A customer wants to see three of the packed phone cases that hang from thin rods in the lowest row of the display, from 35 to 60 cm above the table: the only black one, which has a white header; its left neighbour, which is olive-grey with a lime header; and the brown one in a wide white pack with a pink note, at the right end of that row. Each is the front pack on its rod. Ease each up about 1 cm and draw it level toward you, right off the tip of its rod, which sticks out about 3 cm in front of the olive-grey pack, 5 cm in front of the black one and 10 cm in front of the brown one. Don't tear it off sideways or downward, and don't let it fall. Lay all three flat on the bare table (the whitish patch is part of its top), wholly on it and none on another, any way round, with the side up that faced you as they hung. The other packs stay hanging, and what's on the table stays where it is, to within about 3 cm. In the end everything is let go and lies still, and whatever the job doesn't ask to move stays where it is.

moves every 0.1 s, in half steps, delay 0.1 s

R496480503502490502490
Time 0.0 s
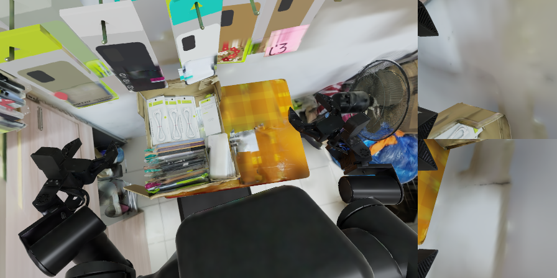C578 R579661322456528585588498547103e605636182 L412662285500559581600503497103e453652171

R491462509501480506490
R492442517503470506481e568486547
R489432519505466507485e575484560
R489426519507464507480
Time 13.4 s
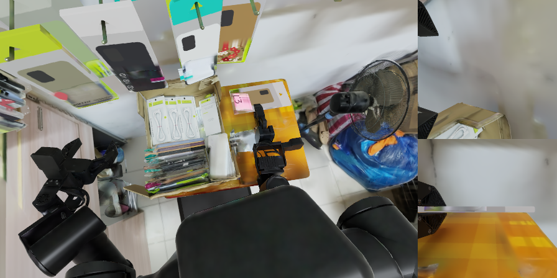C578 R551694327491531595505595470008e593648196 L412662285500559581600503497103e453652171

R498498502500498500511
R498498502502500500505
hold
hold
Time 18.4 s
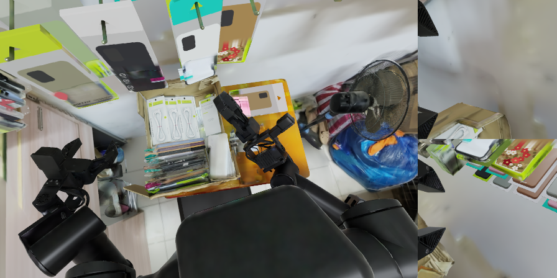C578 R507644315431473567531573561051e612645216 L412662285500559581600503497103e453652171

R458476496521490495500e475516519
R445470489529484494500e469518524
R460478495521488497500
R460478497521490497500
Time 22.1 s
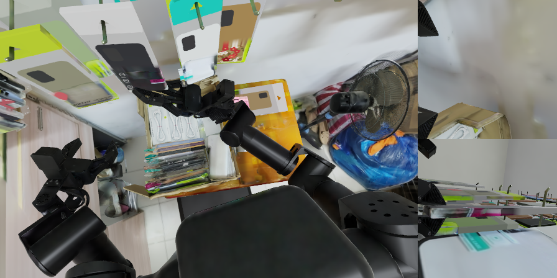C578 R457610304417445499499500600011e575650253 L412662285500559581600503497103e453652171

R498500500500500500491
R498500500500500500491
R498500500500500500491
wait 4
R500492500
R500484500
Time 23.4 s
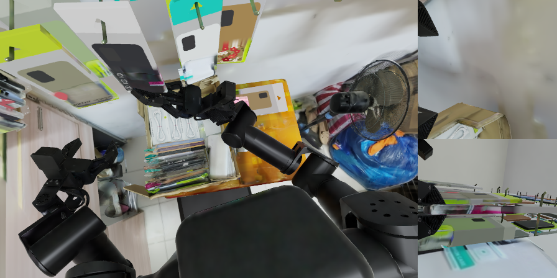C578 R458608301417445500500500600009e578650253 L412662285500559581600503497103e453652171

R513498445
R510498469
R510498473
R510498473
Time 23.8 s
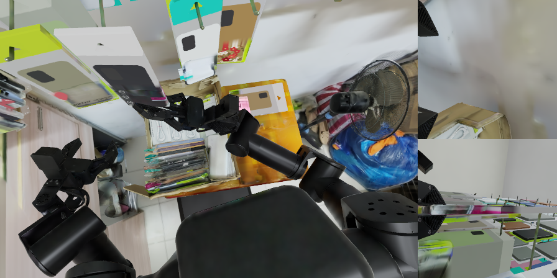C578 R459608293417445499500499600009e583650251 L412662285500559581600503497103e453652171

R508500473
R507498479
R508498483
R508498483e514496502
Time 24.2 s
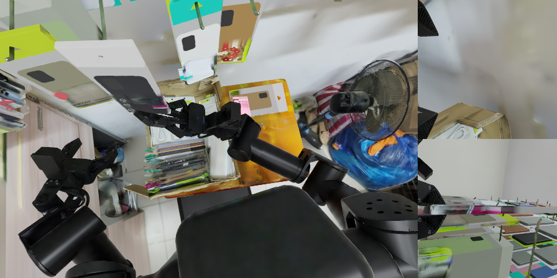C578 R460608288417445499499499600009e586651249 L412662285500559581600503497103e453652171

R506498483e514496502
R504496482
R506496487
R505498493
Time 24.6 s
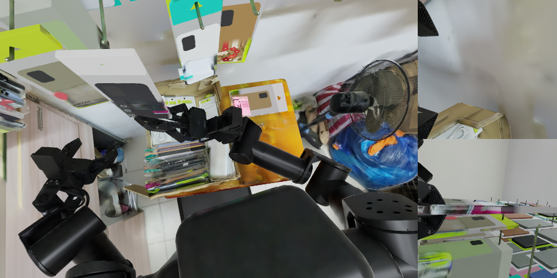C578 R461608286417445499499499600009e587650248 L412662285500559581600503497103e453652171

R504498497
R502496498
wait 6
R529512494496498497491
R554524485491496495491
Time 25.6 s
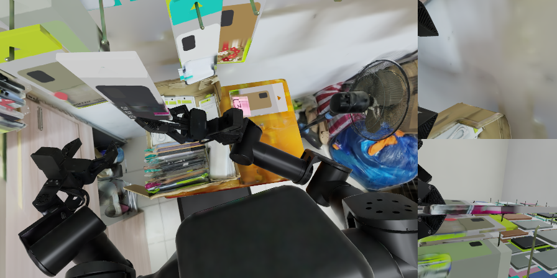C578 R462608285417445499499500600009e589650248 L412662285500559581600503497103e453652171

R540522489494496497491
R540520487494496497491
R554522485491494495491
R567532481491494493491
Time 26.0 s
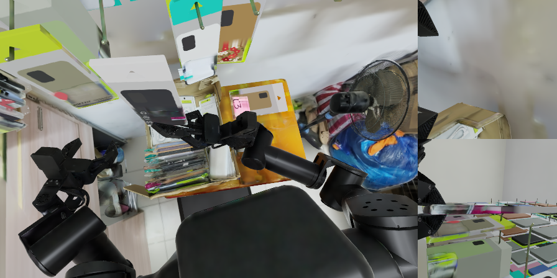C578 R472612282415447500496506600009e598648245 L412662285500559581600503497103e453652171

R542520487495496495491
R542522487493496495491
R555524483491496495491e550478470
R565534480489496492491e559470464
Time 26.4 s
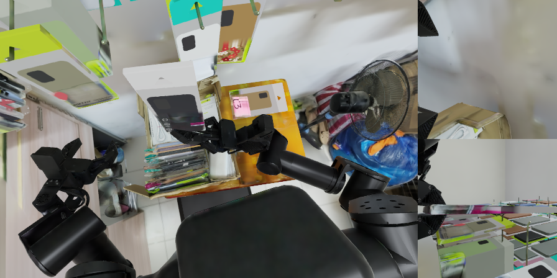C578 R482616279414450500493511599009e610644241 L412662285500559581600503497103e453652171

R542522487492498497491
R542522487492498497491
R554526485491496495491
R565536480489494492491
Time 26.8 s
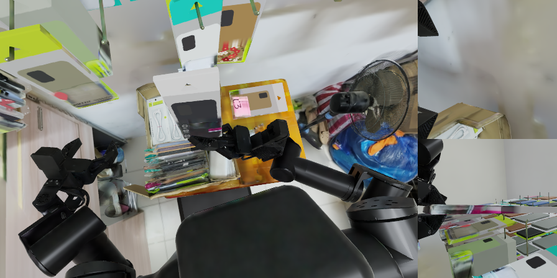C578 R492621277412452501492518598009e618639236 L412662285500559581600503497103e453652171

R542522487493496495491
R540524487491498495491
R553526483488498496491
R563538478487498494491
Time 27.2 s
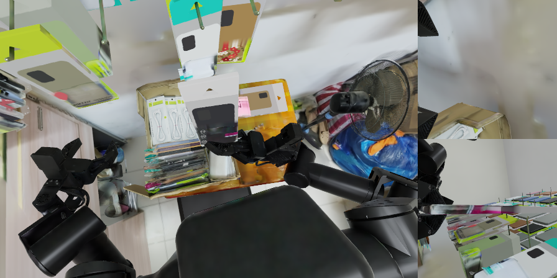C578 R502626274411455502490525596009e627632234 L412662285500559581600503497103e453652171

R540526485491498495491
R540526485489498494491
R551530483486498496491
R561540478483498494491e529460480
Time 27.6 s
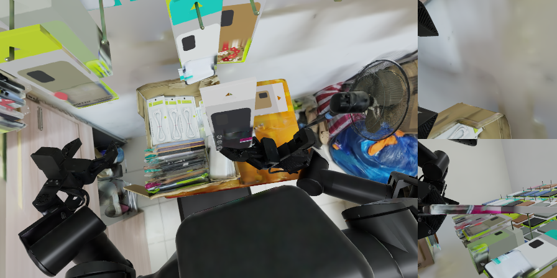C578 R512631271409458505490533594009e633624232 L412662285500559581600503497103e453652171

R538530485488498496491
R538530485486500496491
R550536485482500496491
R559548478479500493491
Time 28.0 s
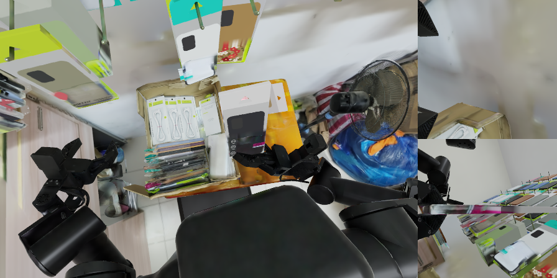C578 R522637268408461509490543590009e637619229 L412662285500559581600503497103e453652171

R538534485486500496491
R535536482484500496491
R547540482480500497491
R556552477474500497491
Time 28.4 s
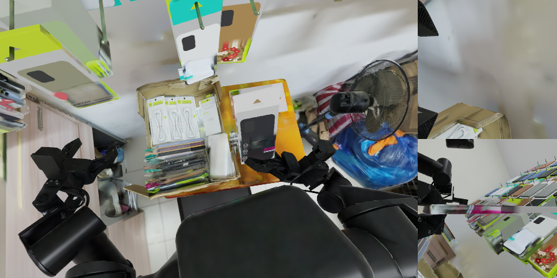C578 R531644265408464514492553584009e640613228 L412662285500559581600503497103e453652171

R552554477470502496491
R548558476468502496491
R535544480476500497491
R533546482472500496491
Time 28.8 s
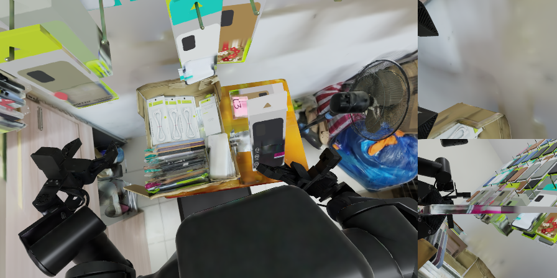C578 R541654262407469522494569572009e642609227 L412662285500559581600503497103e453652171

R535552482466502497491
R531560478460502497491
R525556481460504497491
R516552486462502497491
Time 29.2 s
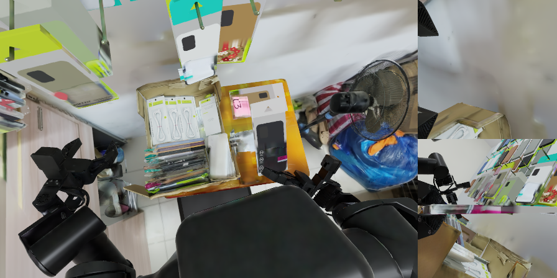C578 R547664259408477531497585553009e643608226 L412662285500559581600503497103e453652171

R510550487462502497491
R505548491462502497491
R501546492462502497491
R495542495462502499491
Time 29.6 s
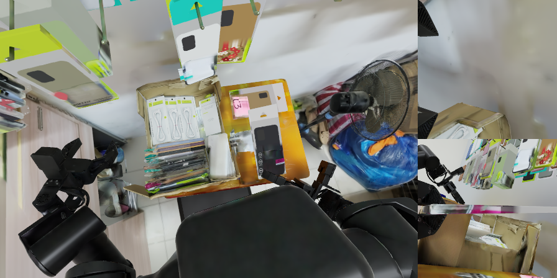C578 R549675257408489538500596527009e643606226 L412662285500559581600503497103e453652171

R490540499462502499491
R492520499478502499491
R492516501482500500491
R490522501478500499491
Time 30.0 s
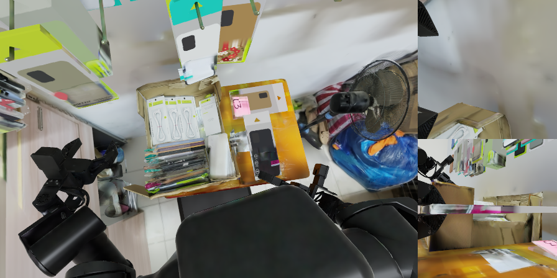C578 R547682257409499541502600505009e643606227 L412662285500559581600503497103e453652171

R490522503478500499491
R494510503488502500491
R494508501490500499491e501500492
R494510501488500498491
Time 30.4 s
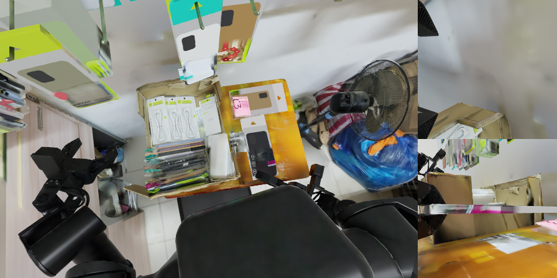C578 R546686257409506541503600492009e643606228 L412662285500559581600503497103e453652171

R494512501486502500491
R494512501486502500491
R492510501488502500491
R492508503490500501491
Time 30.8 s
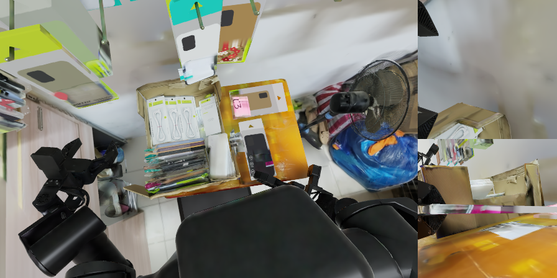C578 R545688257409511541504598482009e643606227 L412662285500559581600503497103e453652171

R496504503
R497498504
R499498504
hold
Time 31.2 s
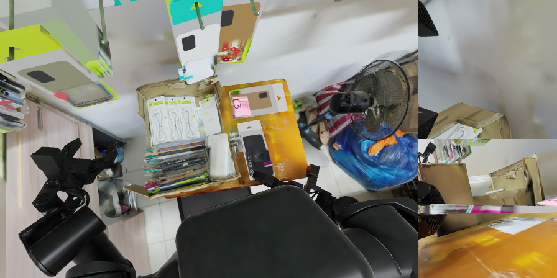C578 R544689257409512540504598479009e643606227 L412662285500559581600503497103e453652171

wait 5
R496506501
R490512503502500500491
R492510503502500500514
R498504502502500500511
R500502500500500500509
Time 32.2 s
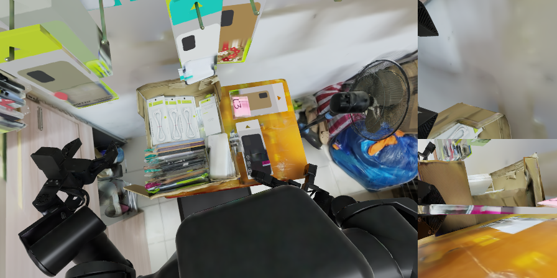C578 R543690257409511540503598480013e643608226 L412662285500559581600503497103e453652171

hold
hold
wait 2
R500502498492500499507
R500504498482500498507
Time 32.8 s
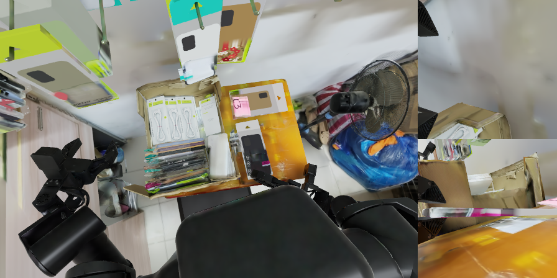C578 R543691257409512540503598479019e643607227 L412662285500559581600503497103e453652171

R499502496480500495511
R499500496480500495508
R499500496480498497511
R498502498480498497508
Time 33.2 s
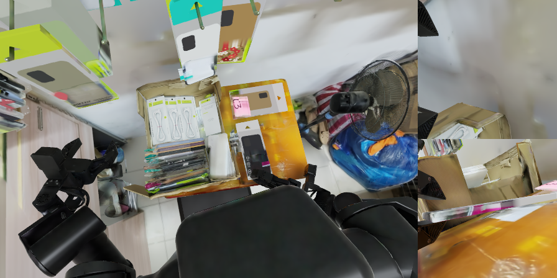C578 R543692257410520539505594465030e644604229 L412662285500559581600503497103e453652171

R498504502480500497511
R496502501480500497508
R496502499480498497510
R496504499480498497506
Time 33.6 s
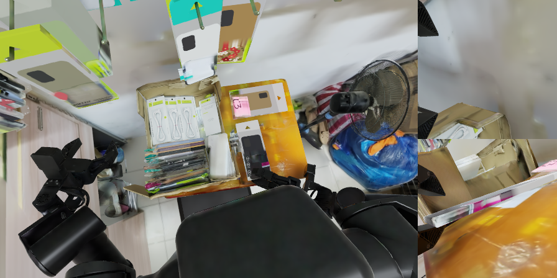C578 R543693257410527535507587451042e644601232 L412662285500559581600503497103e453652171

R498506502480498495509
R496504501480498497506
R500500484490500499500
R504498466
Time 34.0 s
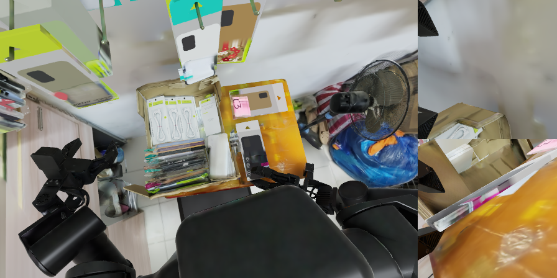C578 R542694257411534531509580440050e644599234 L412662285500559581600503497103e453652171

R507494450
R507490448
R506470456
R507454465
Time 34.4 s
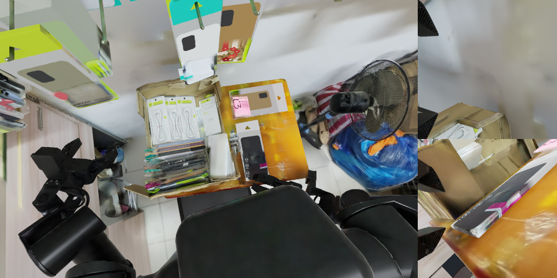C578 R543692249411534531509580440051e645596235 L412662285500559581600503497103e453652171

R503430474
R503414478
R500444484
R499482490
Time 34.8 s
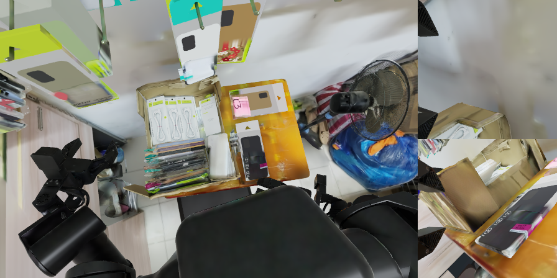C578 R544679246411533531509580440051e645585243 L412662285500559581600503497103e453652171

R501500496
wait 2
R496486516508498499500
R492472533519496496500
R485456554531494496500
